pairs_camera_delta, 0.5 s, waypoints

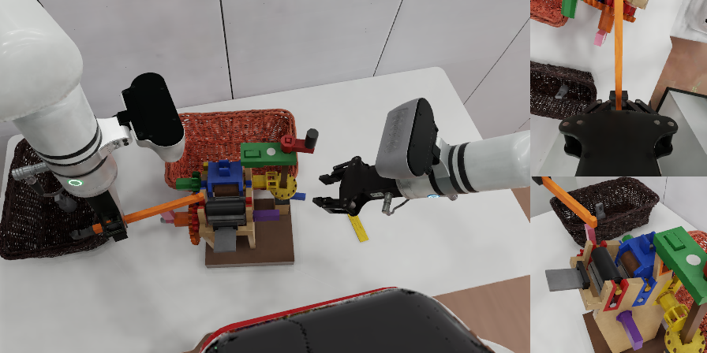R 98 22 575, -64 15 76, 31 -85 43, 35. L -208 62 511, -14 47 87, 39 83 -39, 7. Camera 792, 0 -45 -89

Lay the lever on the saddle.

R: grip=+1 | L: position x=+37 y=-83 z=+42 rotation rx=-1.4 ry=+6.9 rz=+16.8 grip=-7
